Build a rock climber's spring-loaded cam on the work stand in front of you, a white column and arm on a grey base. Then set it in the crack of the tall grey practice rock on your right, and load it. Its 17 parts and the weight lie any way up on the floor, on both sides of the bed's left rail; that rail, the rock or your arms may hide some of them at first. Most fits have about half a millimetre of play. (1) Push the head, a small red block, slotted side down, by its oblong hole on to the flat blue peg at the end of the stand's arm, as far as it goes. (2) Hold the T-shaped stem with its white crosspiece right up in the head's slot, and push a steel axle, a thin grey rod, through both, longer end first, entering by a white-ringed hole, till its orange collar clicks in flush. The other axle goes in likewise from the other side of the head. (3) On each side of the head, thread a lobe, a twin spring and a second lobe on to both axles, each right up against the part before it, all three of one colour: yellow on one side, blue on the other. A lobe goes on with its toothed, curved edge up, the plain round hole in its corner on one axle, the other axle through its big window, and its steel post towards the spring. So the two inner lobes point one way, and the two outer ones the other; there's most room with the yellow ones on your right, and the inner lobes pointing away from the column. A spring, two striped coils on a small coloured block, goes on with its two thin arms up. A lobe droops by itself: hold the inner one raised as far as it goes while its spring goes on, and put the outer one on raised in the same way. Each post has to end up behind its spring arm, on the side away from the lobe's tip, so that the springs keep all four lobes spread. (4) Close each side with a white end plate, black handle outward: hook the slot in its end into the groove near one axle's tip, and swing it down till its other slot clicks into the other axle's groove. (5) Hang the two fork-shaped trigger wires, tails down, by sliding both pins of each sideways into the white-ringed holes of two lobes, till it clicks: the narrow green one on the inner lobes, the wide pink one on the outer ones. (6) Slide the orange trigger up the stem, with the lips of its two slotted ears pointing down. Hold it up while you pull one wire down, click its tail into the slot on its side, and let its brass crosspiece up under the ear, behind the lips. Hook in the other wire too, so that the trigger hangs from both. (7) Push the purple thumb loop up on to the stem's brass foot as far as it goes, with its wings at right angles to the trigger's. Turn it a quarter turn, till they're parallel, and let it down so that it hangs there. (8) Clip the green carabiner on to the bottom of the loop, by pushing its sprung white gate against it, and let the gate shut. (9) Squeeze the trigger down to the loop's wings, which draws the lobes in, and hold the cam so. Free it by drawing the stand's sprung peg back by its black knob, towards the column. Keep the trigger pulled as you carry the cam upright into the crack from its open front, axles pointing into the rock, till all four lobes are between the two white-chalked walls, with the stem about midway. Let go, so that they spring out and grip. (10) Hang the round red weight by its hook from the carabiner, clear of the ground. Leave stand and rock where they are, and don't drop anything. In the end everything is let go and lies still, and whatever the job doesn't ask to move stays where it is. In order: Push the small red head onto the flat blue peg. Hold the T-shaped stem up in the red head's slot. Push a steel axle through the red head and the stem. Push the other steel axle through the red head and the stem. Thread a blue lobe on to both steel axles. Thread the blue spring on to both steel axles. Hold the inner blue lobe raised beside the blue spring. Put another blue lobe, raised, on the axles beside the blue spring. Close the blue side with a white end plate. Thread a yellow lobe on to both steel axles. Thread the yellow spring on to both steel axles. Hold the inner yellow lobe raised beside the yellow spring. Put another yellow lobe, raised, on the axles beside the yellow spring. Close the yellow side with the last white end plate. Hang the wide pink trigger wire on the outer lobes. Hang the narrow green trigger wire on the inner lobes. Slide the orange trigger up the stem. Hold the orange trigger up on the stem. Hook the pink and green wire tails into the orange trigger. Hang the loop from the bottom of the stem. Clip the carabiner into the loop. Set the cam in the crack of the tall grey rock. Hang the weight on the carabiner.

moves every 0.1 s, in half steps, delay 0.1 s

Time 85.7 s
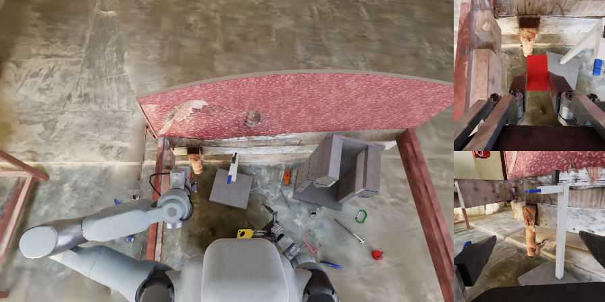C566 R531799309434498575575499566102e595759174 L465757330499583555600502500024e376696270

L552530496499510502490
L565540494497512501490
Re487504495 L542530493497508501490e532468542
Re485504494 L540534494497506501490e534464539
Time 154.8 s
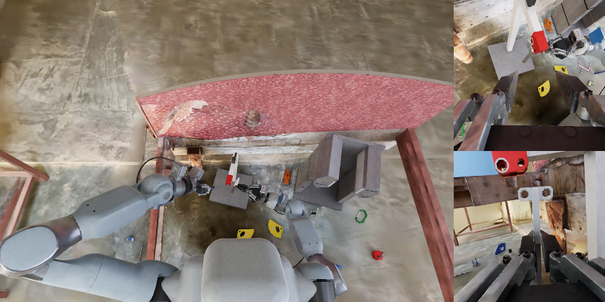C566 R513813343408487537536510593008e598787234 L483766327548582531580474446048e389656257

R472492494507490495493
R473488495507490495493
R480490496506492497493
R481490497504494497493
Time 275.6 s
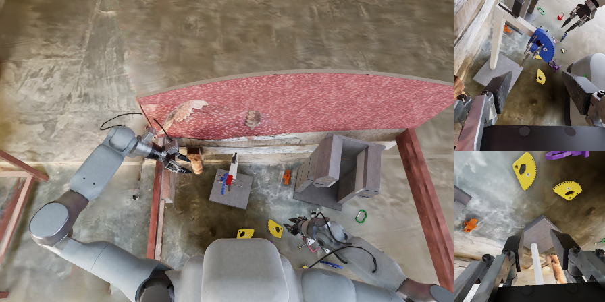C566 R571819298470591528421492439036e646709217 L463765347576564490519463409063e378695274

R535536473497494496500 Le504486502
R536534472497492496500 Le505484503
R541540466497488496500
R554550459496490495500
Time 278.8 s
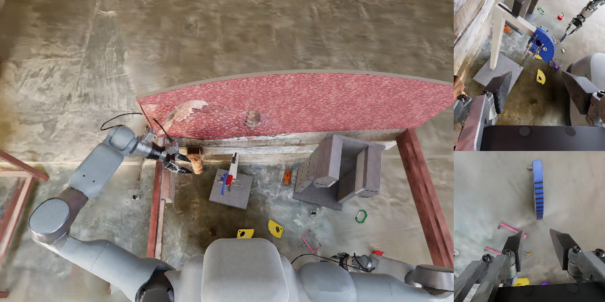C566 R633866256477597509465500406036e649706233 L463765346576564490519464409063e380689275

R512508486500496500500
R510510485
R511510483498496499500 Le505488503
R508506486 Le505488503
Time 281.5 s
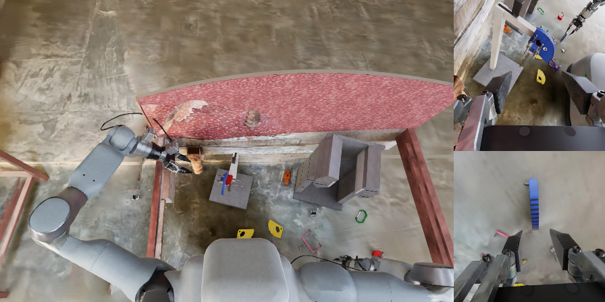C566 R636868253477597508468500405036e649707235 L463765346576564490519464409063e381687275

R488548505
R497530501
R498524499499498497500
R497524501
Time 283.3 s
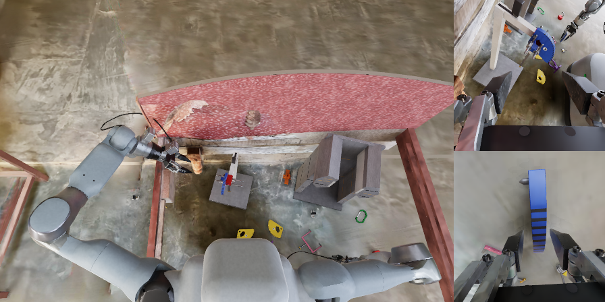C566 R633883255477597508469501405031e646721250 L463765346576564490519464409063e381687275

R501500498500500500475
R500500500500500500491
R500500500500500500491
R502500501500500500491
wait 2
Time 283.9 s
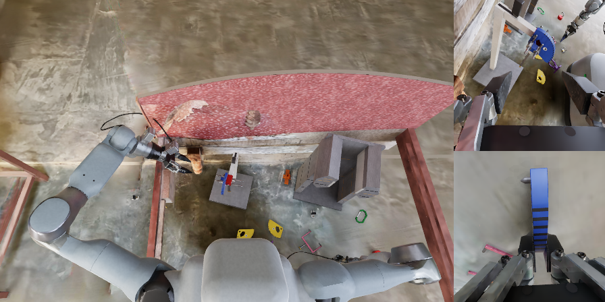C566 R633883255477597509469501405010e647721250 L463765346576564490519464409063e381687275

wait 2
R500484500
R501468498
R504460502
R502460505
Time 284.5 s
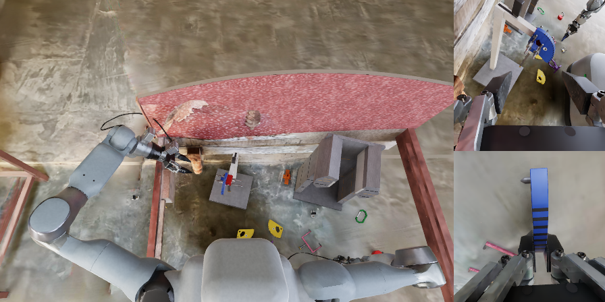C566 R633879254477597508469500405010e647717247 L463765346576564490519464409063e381687275

R500460509
R501458507
R495456513
R489454521501502498491
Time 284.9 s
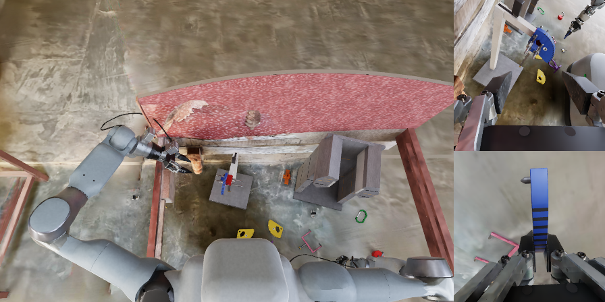C566 R634871253477597508469500405010e648710239 L463765346576564490519464409063e381687275

R471444541499506497491
R453436557500510496491
R436428577502512496491
R426426581502512496491
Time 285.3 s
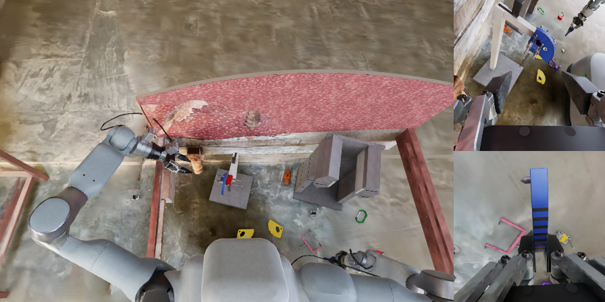C566 R629860259482598506464499407010e648703228 L463765346576564490519464409063e381687275

R422424585502514496491
R418424580500516496491e498484492
R413426576500518496491e500490504
R411428568500520496491
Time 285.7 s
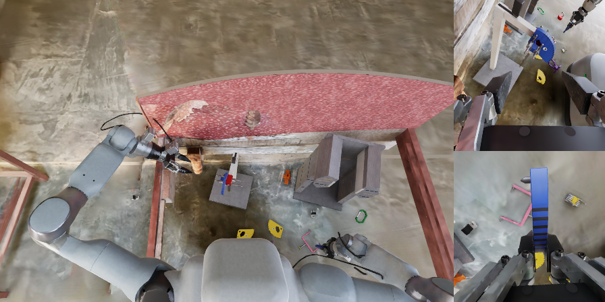C566 R616846273487599506452499412010e647700222 L463765346576564490519464409063e381687275

R405432558501524498491
R400434559502526501491
R410446544501522503491
R424454536503520504491
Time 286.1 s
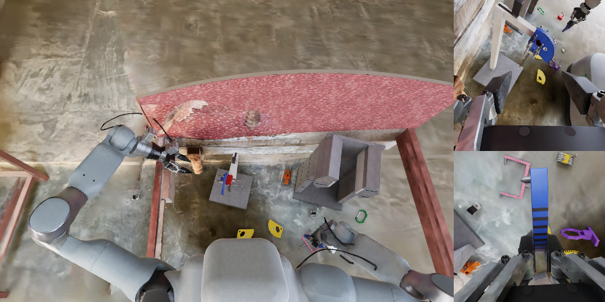C566 R598834283490599507436499423010e648701225 L463765346576564490519464409063e381687275

R433460527501520503491
R455474521501512503491e503502529
R455474516501510503491
R448470515500518504491
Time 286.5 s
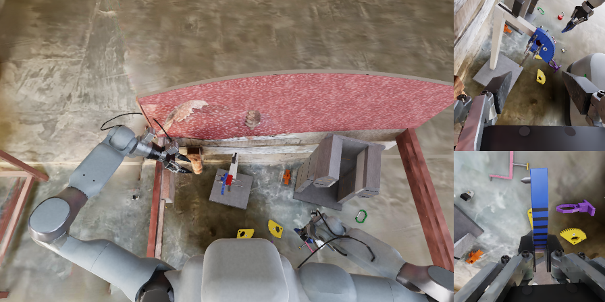C566 R586827288488599509426497432010e648703230 L463765346576564490519464409063e381687275

R431464517501520507491
R455474512500512504491
R454472514499510506491
R447466519498516508491
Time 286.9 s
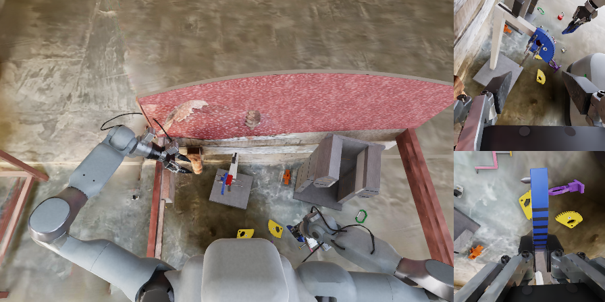C566 R576822291485598510418494442010e649705234 L463765346576564490519464409063e381687275

R435460524501516510491
R456472517502510505491
R443460526501514510491
R422444535500522516491
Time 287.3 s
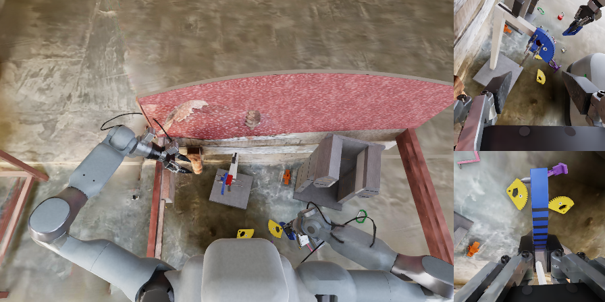C566 R566816293481598511413488453010e649710238 L463765346576564490519464409063e381687275

R405430549503522520491
R411428551503522520491
R412426557503520520491
R416426559503518520491
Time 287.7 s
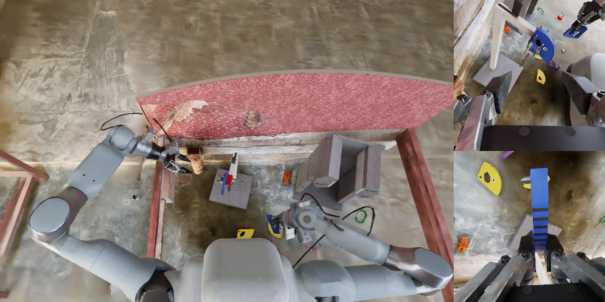C566 R548804301470594513408475469010e647719246 L463765346576564490519464409063e381687275

R416428562504516518491e477566563
R420428563502516517491e471566571
R417428564499516518491
R423428570500514516491
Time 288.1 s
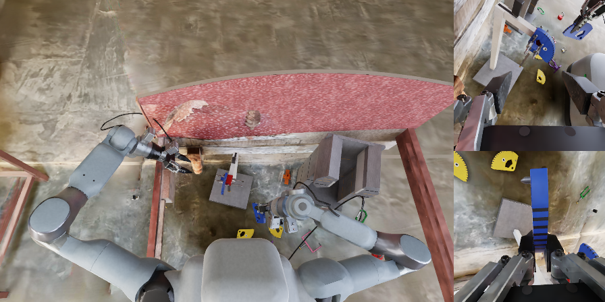C566 R533792309461590516409464479010e643729257 L463765346576564490519464409063e381687275

R423430574500514513491
R425434575498514512491
R434446567497510510491
R448458558497510505491
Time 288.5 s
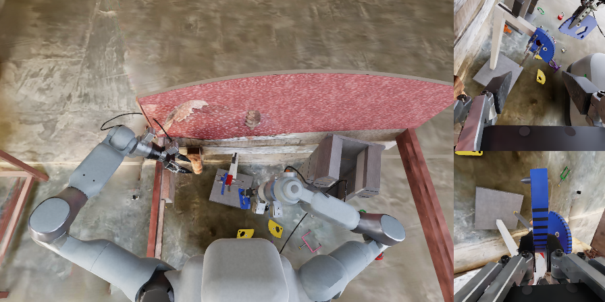C566 R516778324453586518412454490010e632737278 L463765346576564490519464409063e381687275

R451464553495510504491e460476569
R466476534498504504491e481462547
R471482541496504498491
R462486545491508495491
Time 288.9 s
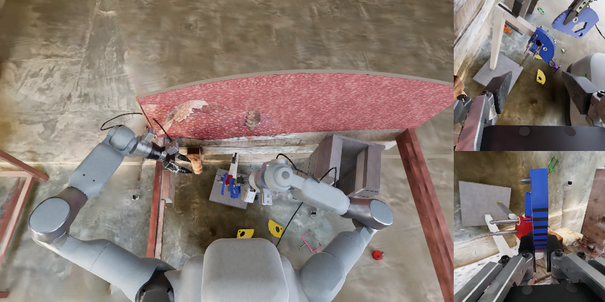C566 R507772332452586518413451496010e624735290 L463765346576564490519464409063e381687275

R449482556491510495491
R468488537495506497491e472452544
R470502538493506492491e466440550
R471514550489510483491
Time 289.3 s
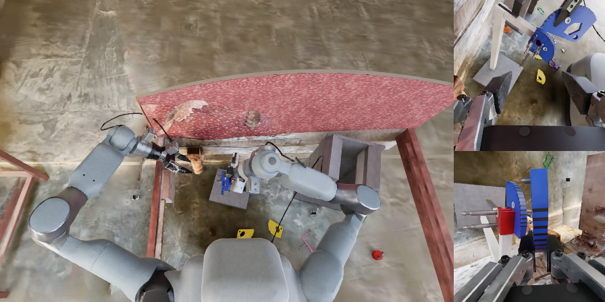C566 R499770340455588515411454503010e614730302 L463765346576564490519464409063e381687275

R461512547488508484491
R469528545488510480491e426450556
R474546543486512472491e415438556
R485534533491506479491
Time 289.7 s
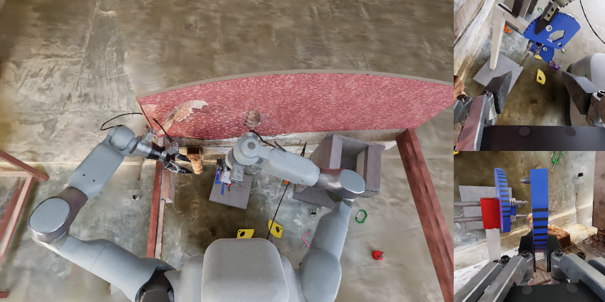C566 R491775348467594508407467513010e601722313 L463765346576564490519464409063e381687275

R493536526493506480491
R497544521490508476491e438460526
R489546517490506476491e431452526
R502522522499504486491
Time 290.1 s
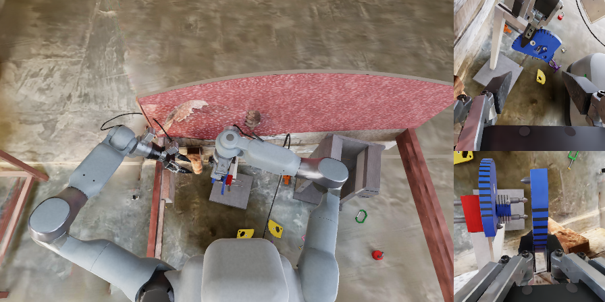C566 R488783351482598502403482518010e587715320 L463765346576564490519464409063e381687275

R504518514499504490491
R501522507497504489491e467464510
R497524505495504488491e460454510
R504516514500502488491
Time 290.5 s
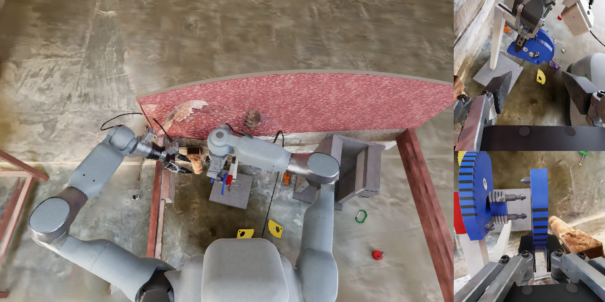C566 R487788353490599499403490521010e579710322 L463765346576564490519464409063e381687275

R504514514500502491491
R501514507498502492491e471466503
R500514504498502492491e469458503
R504510514500502491491
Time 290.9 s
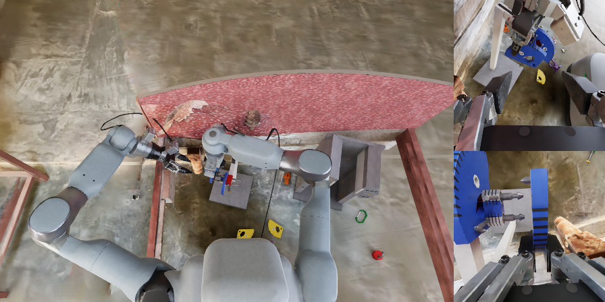C566 R486791354496600497403497523010e573705323 L463765346576564490519464409063e381687275

R504508509501502494491
R503504504e488480500
Re494480499
R504498505
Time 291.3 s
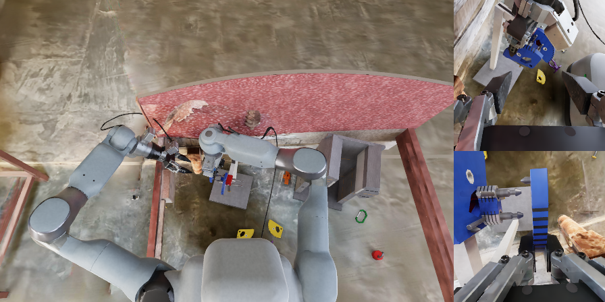C566 R487793355499600497403500524010e570701323 L463765346576564490519464409063e381687275

hold
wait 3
R504496500
R511494501504500497491
R511494501
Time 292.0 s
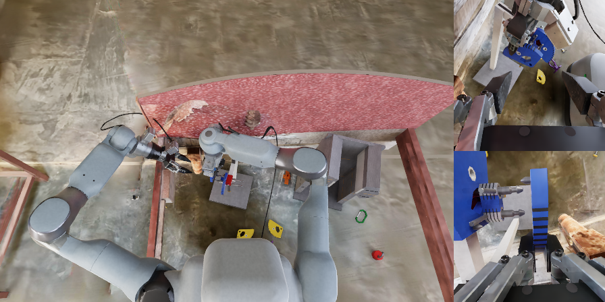C566 R487792355500600498403500524010e570699323 L463765346576564490519464409063e381687275

R512496500504500497491e502466496
R514498499e506462494
R515496501504500497491
R513498498
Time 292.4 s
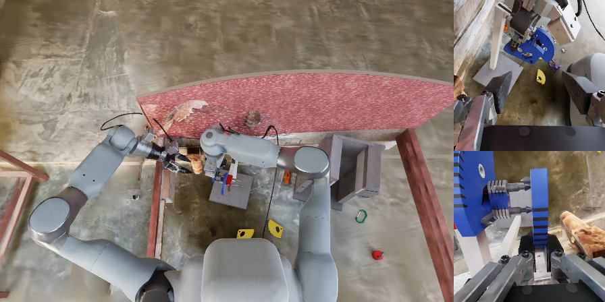C566 R489791355501600500403501524010e570695323 L463765346576564490519464409063e381687275

R515498497503500499491
R514498499505500498491e510478494
R513498498e506474494
R513496498505500498491
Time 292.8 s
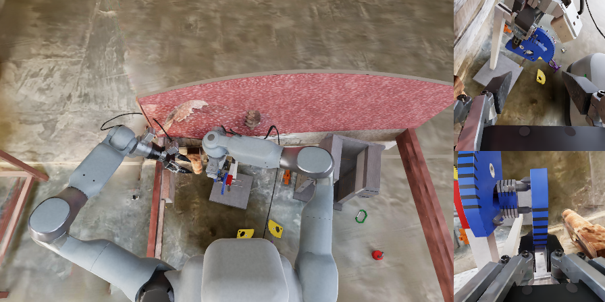C566 R492791354501600503403500524010e572692322 L463765346576564490519464409063e381687275

R513498498
R514498496
R513500498
R512500500
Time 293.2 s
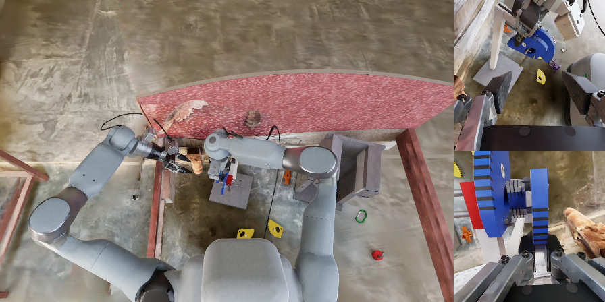C566 R494791354502600505403501524010e574690321 L463765346576564490519464409063e381687275

R512500500
R507500499e502488496
Re499488497
R504500500
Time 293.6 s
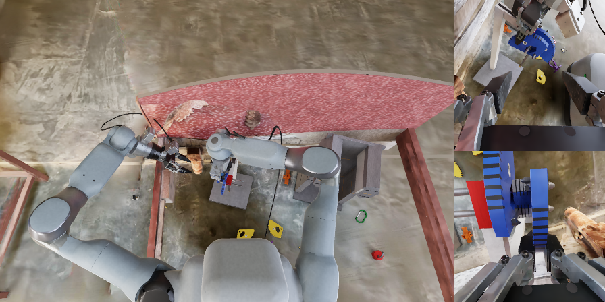C566 R495791353501600505403500524010e575689321 L463765346576564490519464409063e381687275

hold
hold
hold
hold
R500500500
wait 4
R500500500500500500520
R500500500500500500520
R497500501499500502517
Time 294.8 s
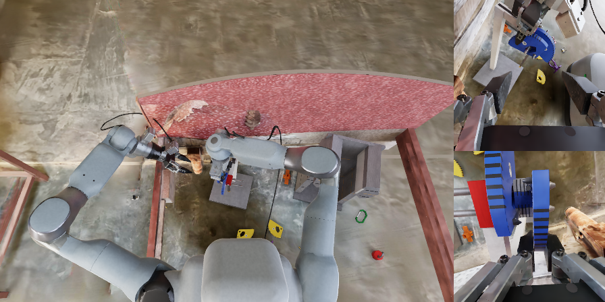C566 R495791353502600505403501524012e575688321 L463765346576564490519464409063e381687275

R497500501501500503505
hold
hold
R495500502
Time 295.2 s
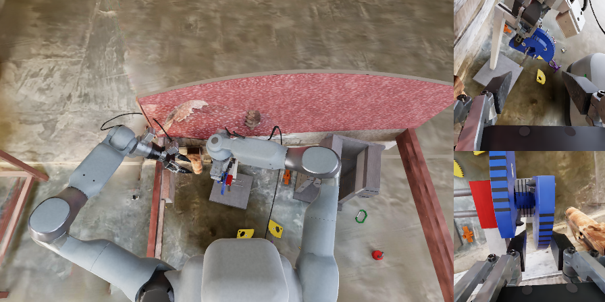C566 R496791353502600505403500524028e575688321 L463765346576564490519464409063e381687275

R496500503
hold
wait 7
R498484499 L473488495509512509468
R497468496 L446478491516524516468
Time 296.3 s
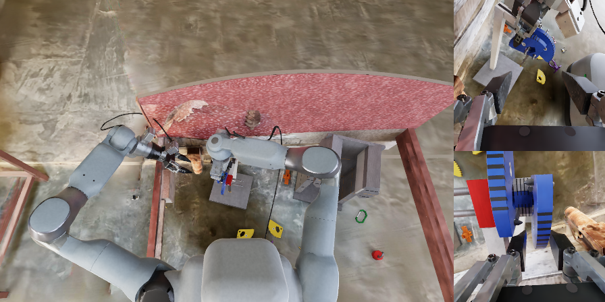C566 R495791353501600505403500524028e575688320 L462765346575565489518465408060e381687275

R496456498 L436470497520526518476
R496456498 L434474496520526518493
R500456496 L433478493522526519500
R501456494498502504500e511468488 L435480494522526519500
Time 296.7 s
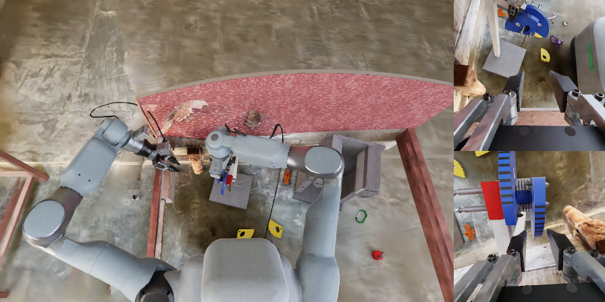C566 R495783353501600505403500524028e577684319 L449761344563576485503479402033e381683273

R509456491497506514500 L437486491520526518500e503466479
R521458491499508522500 L438492489520526518500e502464476
R537468482497512530500 L437500486521526520500
R542474473494512536500 L441504486521526520500
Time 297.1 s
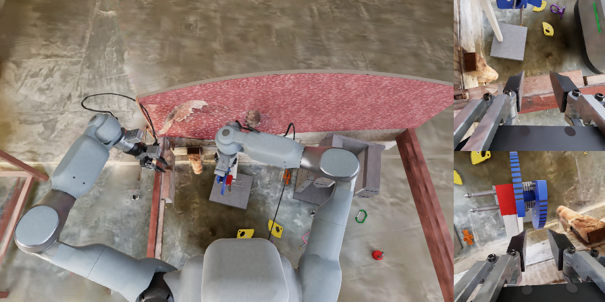C566 R498775352489599504405489529028e588681315 L436759343549586487486493401033e381677268

R557486470494514536500 L446512486522524519500
R562496465494514536500 L448518487522524519500e493484462
R540504472496508520500 L471514491513514509500e503474477
R541504475496508520500 L466520491512516511500
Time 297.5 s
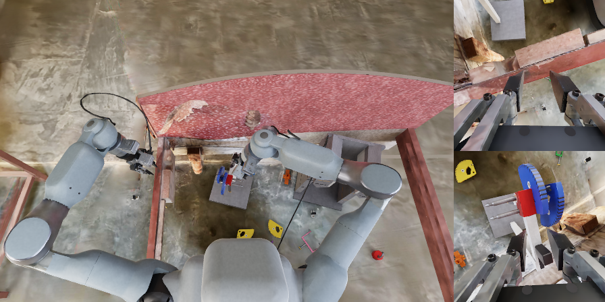C566 R508772348467594503413469538028e612686304 L426761342537593493471505404033e379676262

R548502471494510531500 L452532492518522517500
R546504482496510520500 L471524491512514511500
R536504476496510520500 L475528491510514510500e498490478
R538494473495510529500 L459542496518520517500e496494470
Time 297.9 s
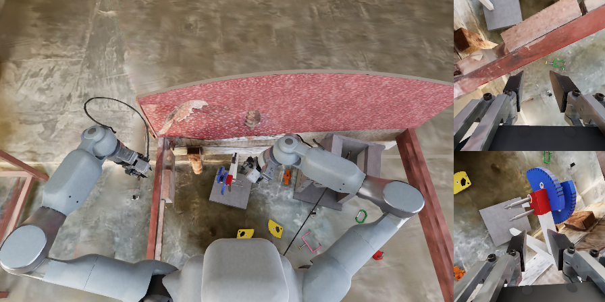C566 R518772344451587504423455545028e628693291 L418766341527596500458511410033e377676257

R540500481496510520500 L469534490511514513500
R529500480497508519500e542534436 L479538489510514507500
R534494475497510526500 L465548497516518513500
R537500482495512522500 L472548489512514511500
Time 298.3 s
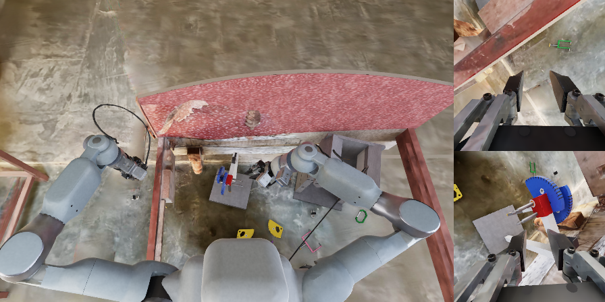C566 R525771340437578506435443550028e638699277 L410773341517598508446516417033e376677252

R534500480496510520500 L480548491511514508500e488524475
R537500477496510525500 L473554499515518510500e487532474
R544506478497512523500 L470558493512516511500
R524506486496506511500 L477560492512516511500
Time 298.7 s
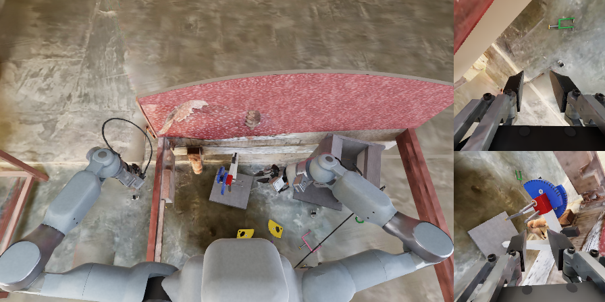C566 R534770337426566510449435556028e645705262 L403784340509598516436518425033e372684247

R505504491 L475562496514516512500
L475568491513516509500
L476568494511516508500
L480570496511516508500
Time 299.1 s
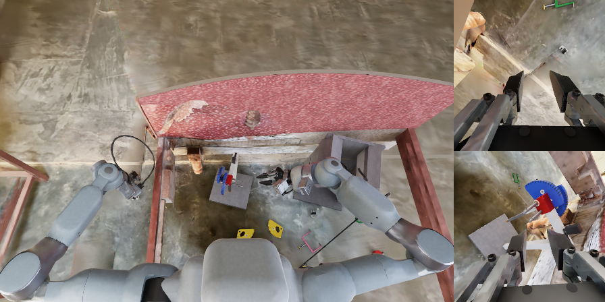C566 R535771335424564511452434558028e646706257 L397796340502597526426519435033e369695241

L477568497513516509500e497514485
L489548494507510504500
L478546490505508507500
L474556497510512510500
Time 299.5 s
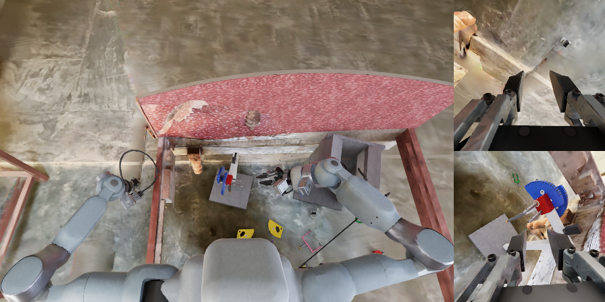C566 R535771335424564510452434558028e646706257 L393807341500594533419519445033e369701237

L468574487510514510500
L479552489506508506500
L477552488505508507500
L476558498510512510500
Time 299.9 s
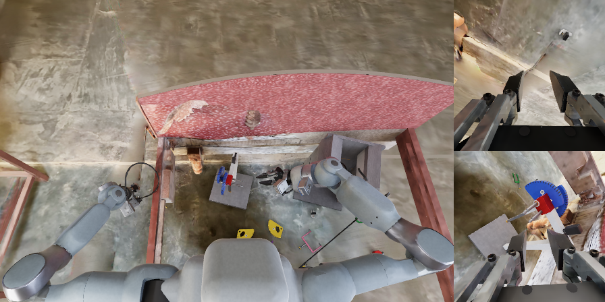C566 R535771335424564510452434558028e646706258 L388817340497592539414518452033e369700238

L474578486509512509500
L482552488506506506500
L478550490506506506500
L476558498511512508500
